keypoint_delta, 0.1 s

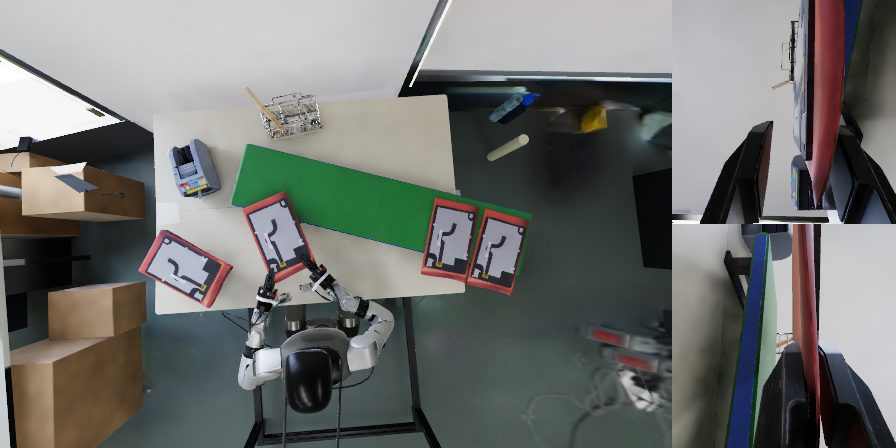R -111 1065 -58, -71 -1 71, 1 -100 -1, 7. L -214 1059 -102, 23 -1 97, -1 100 1, 32. Camera 1199, 0 100 6, 100 0 0

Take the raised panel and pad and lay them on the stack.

R500500500500493500500507500 L501502508499473500499536501
